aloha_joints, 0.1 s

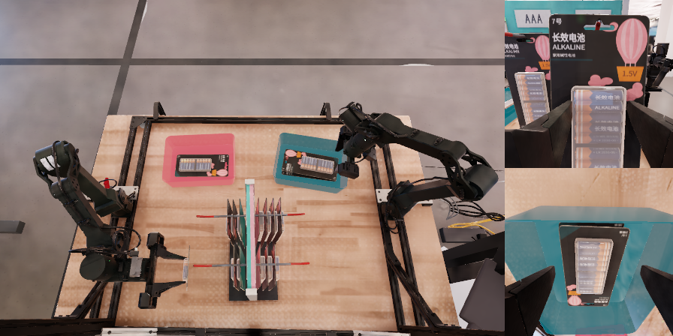R joints -49 74 45 -50 -11 140, 160 -277 89, 3 29 -96, -99 14 1, 79. L joints -64 82 30 50 -65 -2, -221 183 231, 2 -100 1, -100 -2 0, 50. Camera -312 -7 1026, 42 2 -91, 1 -100 -1
[-1.111, 1.432, 0.521, 0.875, -1.141, -0.032, 0.63, -0.847, 1.285, 0.789, -0.864, -0.193, 2.449, 0.99]

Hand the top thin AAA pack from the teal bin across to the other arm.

[-1.110, 1.432, 0.518, 0.882, -1.133, -0.027, 0.11, -0.847, 1.284, 0.789, -0.865, -0.193, 2.449, 1.00]
